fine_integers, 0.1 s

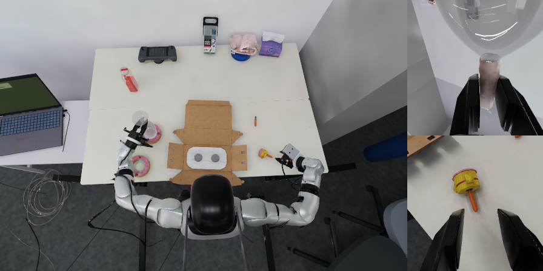R 223 -332 79, 45 48 -75, 73 -68 0, 33. L 384 270 176, 89 -44 7, 44 90 0, 14. Camera 34 27 1016, 31 -1 -95, -4 -100 0
22323,-33232,7901,-24763,-10766,-9302,3274,38431,26969,17593,3434,14764,-3728,1356

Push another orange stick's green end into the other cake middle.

25400,-32004,9719,-26055,-8499,-9967,2806,38442,27364,17490,3253,14796,-3618,0
